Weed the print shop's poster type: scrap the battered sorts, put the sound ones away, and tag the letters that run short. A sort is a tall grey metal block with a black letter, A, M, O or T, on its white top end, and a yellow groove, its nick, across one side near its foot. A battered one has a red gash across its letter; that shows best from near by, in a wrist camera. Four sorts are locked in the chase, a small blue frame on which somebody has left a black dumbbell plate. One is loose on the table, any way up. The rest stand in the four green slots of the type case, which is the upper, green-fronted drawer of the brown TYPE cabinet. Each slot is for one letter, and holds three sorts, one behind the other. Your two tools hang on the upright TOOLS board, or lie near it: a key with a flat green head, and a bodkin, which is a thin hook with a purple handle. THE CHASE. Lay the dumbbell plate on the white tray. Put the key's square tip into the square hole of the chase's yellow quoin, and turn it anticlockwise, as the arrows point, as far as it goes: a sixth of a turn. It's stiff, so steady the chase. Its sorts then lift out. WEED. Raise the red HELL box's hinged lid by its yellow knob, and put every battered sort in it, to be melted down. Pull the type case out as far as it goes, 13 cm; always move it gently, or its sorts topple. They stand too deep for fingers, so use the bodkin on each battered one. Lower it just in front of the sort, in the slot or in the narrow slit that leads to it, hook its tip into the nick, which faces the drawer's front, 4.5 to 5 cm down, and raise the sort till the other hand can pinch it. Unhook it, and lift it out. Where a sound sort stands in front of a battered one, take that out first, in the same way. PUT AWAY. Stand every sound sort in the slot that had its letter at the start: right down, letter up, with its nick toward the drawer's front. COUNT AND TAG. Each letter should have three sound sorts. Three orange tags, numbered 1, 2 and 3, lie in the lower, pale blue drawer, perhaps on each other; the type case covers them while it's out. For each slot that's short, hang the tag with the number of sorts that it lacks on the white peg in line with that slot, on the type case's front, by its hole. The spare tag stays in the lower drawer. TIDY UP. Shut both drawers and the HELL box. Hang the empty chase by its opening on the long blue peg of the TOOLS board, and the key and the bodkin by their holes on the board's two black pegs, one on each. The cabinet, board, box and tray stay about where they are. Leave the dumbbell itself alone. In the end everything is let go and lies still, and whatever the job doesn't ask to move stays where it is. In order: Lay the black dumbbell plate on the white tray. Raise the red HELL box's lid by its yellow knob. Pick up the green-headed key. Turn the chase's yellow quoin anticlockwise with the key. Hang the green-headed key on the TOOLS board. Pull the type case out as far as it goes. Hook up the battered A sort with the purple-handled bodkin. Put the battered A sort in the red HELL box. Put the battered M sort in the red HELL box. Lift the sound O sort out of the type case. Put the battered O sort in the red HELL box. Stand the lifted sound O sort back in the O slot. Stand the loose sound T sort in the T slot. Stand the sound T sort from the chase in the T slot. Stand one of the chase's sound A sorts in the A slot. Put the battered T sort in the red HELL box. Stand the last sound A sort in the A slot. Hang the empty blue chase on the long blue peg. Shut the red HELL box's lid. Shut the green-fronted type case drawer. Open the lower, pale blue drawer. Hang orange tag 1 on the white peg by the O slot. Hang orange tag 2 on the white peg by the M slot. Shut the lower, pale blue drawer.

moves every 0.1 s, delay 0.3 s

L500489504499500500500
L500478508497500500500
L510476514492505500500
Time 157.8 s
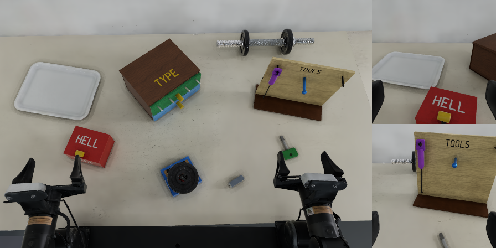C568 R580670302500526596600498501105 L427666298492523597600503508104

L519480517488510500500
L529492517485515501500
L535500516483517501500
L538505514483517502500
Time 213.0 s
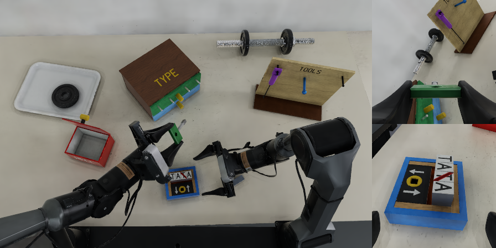C568 R517710294416550479475498597103 L501658311566525571543565437046

R499496495498498503500
R499496495498499503500
R499495495498499502500
R500496496
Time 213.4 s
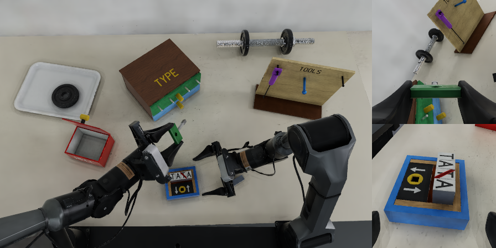C568 R517710294416549478474498597103 L501658311566525571543565437046

R500498496
R500498498
hold
hold
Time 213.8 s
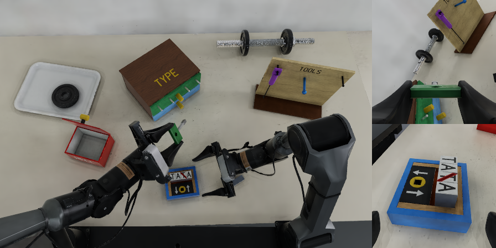C568 R516709293415548477473499596103 L501658311566525571543565437046

hold
hold
R493504497 L501506495495502501490
R486508494501499500500 L502511490489504503490
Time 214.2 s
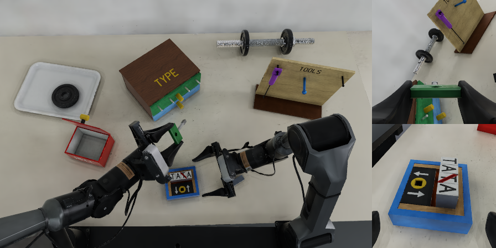C568 R516709293415547476473499596103 L501658311566525571543565437046

R481511493 L504518484483506505490
R479514494 L506520480481507506490
R483513497 L506518480481506507490
R487511499500501499500 L506517480481506509490
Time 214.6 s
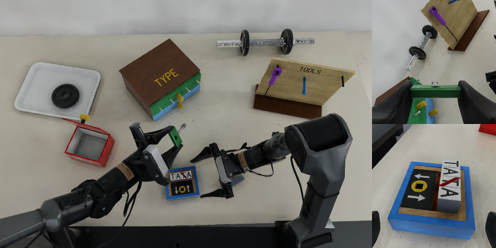C568 R513710291415547475472499596103 L501662308568534566540559429046

R493508500 L505512485485505508490
R496506501 L503509489488503506490
R498505502 L503507491491502504490
R498504502 L503507492491501504490
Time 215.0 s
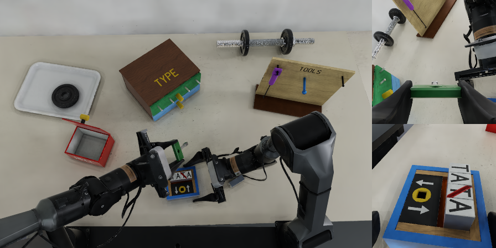C568 R509713289415547475472500596103 L503669301568552551529545416046

R498504502501500499472 L504510489488502506490
R499504502501500499472 L504513487485502509490
R499504501500500499485 L505518483482503512490
R499504501500500499485 L504520481481504515490
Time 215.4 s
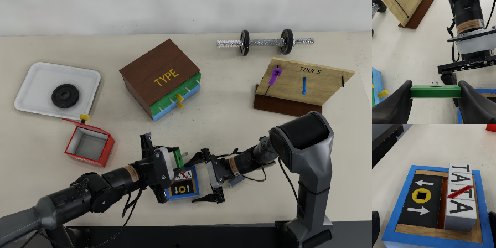C568 R509713290415547476473500596091 L503672297566562542525534409046

R500503501500499500486 L504521480482505516490
R500503501 L503521480482505517490
R501503501 L503521481484504518490
R501503501 L502521481484504519490
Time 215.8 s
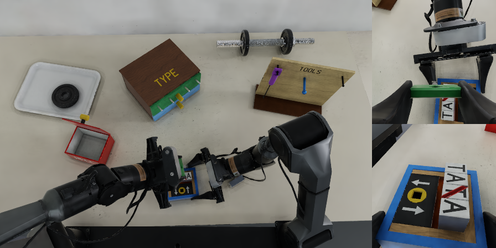C568 R508713290415546475472500596091 L504678291557578525519517403046

R502503500 L501515488490503514490
R502503500 L500515492494503509490
R502503500 L501515496497502505490
R501503501 L502516497498502504490
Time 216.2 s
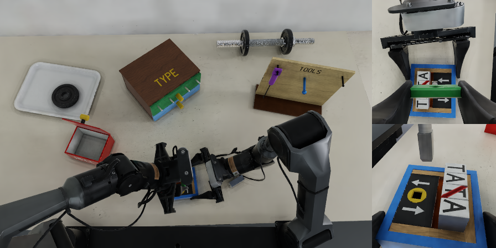C568 R508713290415546475472500596091 L505683285544589510515503401046

R501503501 L502514497499502504490
R502503501 L502513497499502502490
R502503500 L502513498
R502503500 L501513499
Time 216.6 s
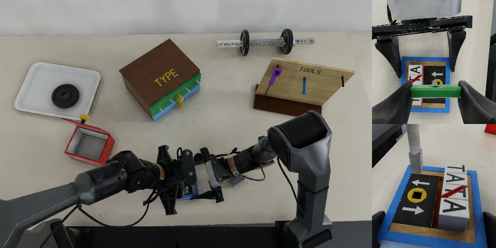C568 R508713290415546475472500596091 L504686285541591507514501401046

R502503501 L501513499
R502503500 L501511499
R502503500 L502508500
R502503501 L502506500
